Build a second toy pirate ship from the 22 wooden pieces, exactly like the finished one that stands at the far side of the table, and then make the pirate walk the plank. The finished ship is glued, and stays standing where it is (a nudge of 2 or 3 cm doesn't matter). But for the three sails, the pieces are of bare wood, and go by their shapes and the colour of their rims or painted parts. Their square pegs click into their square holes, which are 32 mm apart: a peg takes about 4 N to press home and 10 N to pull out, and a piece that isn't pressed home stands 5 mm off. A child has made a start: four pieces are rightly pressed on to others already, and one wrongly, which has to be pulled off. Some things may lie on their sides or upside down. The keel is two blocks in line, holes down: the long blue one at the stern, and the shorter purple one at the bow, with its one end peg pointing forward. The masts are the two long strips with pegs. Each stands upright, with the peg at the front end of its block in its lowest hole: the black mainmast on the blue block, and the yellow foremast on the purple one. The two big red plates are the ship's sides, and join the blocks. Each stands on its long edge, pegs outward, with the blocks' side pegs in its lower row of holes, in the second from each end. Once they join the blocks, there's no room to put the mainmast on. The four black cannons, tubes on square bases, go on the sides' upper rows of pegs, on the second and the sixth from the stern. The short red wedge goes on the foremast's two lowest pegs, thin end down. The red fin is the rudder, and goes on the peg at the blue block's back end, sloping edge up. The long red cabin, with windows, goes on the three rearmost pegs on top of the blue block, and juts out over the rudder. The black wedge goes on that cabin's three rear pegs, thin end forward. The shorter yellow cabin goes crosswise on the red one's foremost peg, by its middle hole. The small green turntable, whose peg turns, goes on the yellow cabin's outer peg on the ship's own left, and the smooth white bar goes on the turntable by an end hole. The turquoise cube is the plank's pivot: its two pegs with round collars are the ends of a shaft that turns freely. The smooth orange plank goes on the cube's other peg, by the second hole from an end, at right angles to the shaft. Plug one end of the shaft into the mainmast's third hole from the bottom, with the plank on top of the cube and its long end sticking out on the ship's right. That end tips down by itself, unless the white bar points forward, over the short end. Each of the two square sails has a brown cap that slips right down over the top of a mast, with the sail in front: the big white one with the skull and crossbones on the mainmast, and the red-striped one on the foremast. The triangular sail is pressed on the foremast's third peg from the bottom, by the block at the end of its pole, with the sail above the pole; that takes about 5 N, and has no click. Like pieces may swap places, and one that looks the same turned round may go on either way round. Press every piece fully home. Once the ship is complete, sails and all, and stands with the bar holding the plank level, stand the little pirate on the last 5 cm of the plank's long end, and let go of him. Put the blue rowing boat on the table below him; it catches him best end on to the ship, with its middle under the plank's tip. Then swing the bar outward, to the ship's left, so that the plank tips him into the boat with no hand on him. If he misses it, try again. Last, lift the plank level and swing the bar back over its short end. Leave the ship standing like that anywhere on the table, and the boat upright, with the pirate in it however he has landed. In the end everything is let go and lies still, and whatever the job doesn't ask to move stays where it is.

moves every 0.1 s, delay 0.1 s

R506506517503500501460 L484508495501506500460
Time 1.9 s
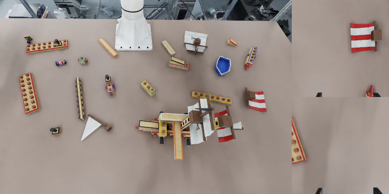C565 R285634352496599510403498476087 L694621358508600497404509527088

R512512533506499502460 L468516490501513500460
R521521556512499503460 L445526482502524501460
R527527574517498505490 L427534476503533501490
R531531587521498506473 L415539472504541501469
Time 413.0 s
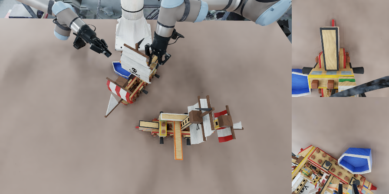C565 R455654385573550453529539587020 L516651365486597478584500445044

R497489512532524475500
R497490511528521478500
R498492508520514484500
R498495505513509490500
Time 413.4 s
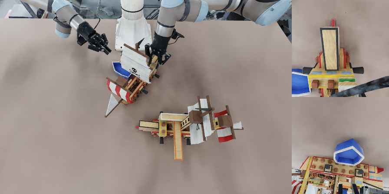C565 R455651388573547452551508585020 L516651365486597478584500445044

R499497503507505494500
R499498502503502497500
R499499501
hold
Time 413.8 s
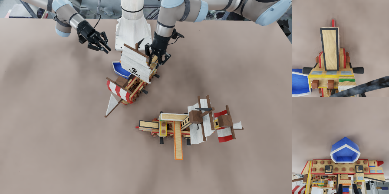C565 R454651389574547451555501584020 L516651365486597478584500445044

hold
hold
hold
hold
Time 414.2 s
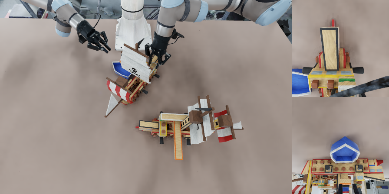C565 R454650389574546451555500584020 L516650365486597478584500445044

hold
L500500500500500500460
L500500500500500500460
L500500500500500500460
hold
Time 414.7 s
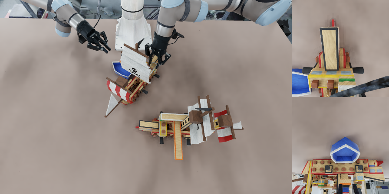C565 R454651389574546451555500584020 L516650365486597478584500445034

L500500500500500500466
L500500500500500500469
L500500500500500500469
L500500500500500500469
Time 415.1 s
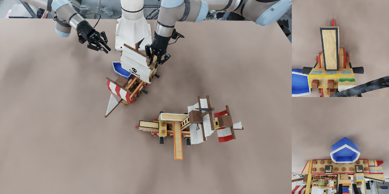C565 R454651389574547451555500584020 L516650365486597478584500445031

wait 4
L500500500500496500490
L500500500500492500490
L500500500500486500490
L500500500500481500490
L500500500500476500490
L500500500500473500490
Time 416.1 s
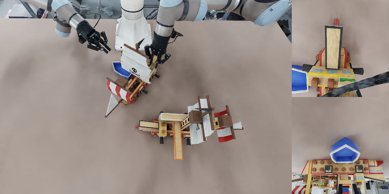C565 R454651389574546451555500584020 L516650365488597477589500454031

L500500500500471500490
L501500501500470500490
L501500501500469500490
L501500501500469500490
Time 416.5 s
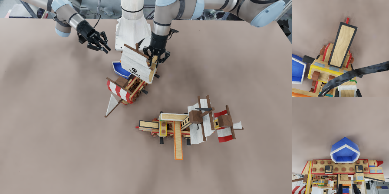C565 R454651389574546451555500584020 L516650365494597475598500479031

L501500501500468500490
L500500501500468500490
L500500501500469500490
L500500501500469500490
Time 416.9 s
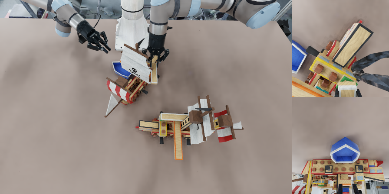C565 R454651389574546451555500584020 L517650365501597474600500506031

L500500501500472500490
L500500501500474500490
L500500501500479500490
L500500501500483500490
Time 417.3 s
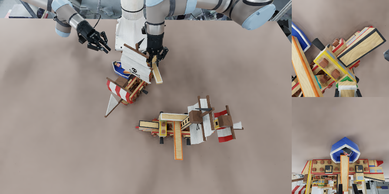C565 R454651389574546451555500584020 L517650365507597475596500526031

L500500501500488500490
L499500501500493500490
L499500501500496500490
hold
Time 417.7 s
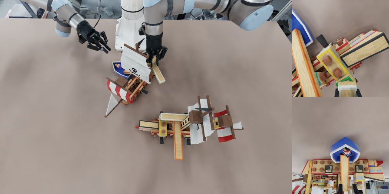C565 R454651389574546451555500584020 L517650365509597476593500537031

hold
hold
hold
hold
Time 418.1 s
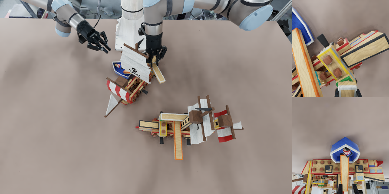C565 R454651389574546451555500584020 L517650365510597476592500539031

hold
hold
R514508491500501500523
R528516482500501500523
R546528470500501501523
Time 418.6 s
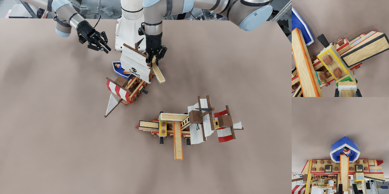C565 R456651388574546451555500584020 L517650365510597476592500539031

R559537461501501501522
R559538461501500501510
R554535464
R544529470
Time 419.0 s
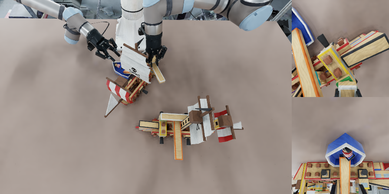C565 R467658381574547451555500583043 L517650365510597476592500539031

R536524475
R530520479
R526518481
R524517483
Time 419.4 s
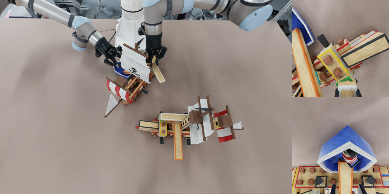C565 R478665374574547451555500583043 L517650365510597476592500539031

R523516484
R517512488
R512509491
R506505495
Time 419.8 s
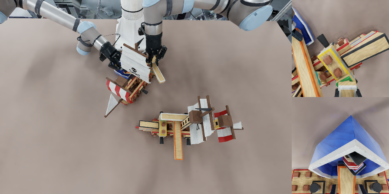C565 R483668370574547451555500583043 L517650365510597476592500539031

R503503497
R501502498
hold
hold
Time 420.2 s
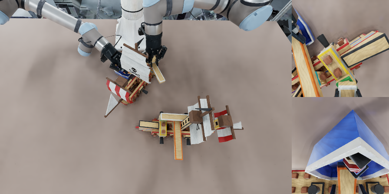C565 R484669370574547451555500583043 L517650365510597476592500539031

hold
hold
R499500500500500500460
R500500501500500500460
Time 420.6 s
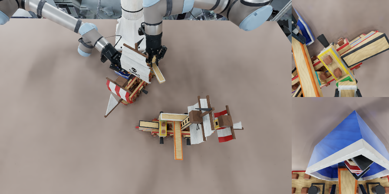C565 R484669369573547451555500583043 L517650365510597476592500539031

R500500501500500500460
hold
R500500501500500500468
R500500501500500500468
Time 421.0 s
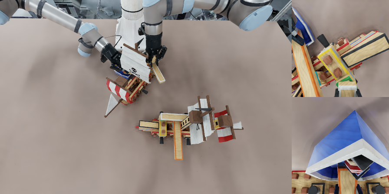C565 R484669369573547451555500583031 L517650365510597476592500539031

R500500501500500500468
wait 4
R499497500502500503490
R498494501504500506490
R497490502507500510490
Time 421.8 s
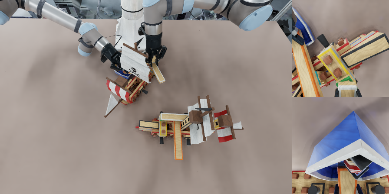C565 R484669370573549452555500583031 L517650365510597476592500539031

R496487502509500514490
R496484502511500517490
R496482501513500519490
R496480501514500521490
